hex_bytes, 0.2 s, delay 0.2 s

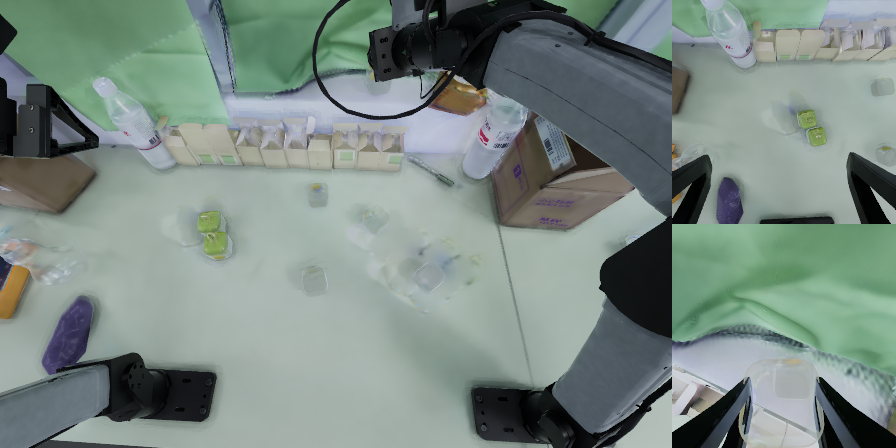R 77 312 478, -28 57 77, 94 0 34, 45. L -338 245 235, 5 88 47, 100 -2 -6, 98. Camera 548, -2 89 45, 100 2 0

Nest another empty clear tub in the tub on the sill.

7F08368A27CB81680CA59800800800800800800000
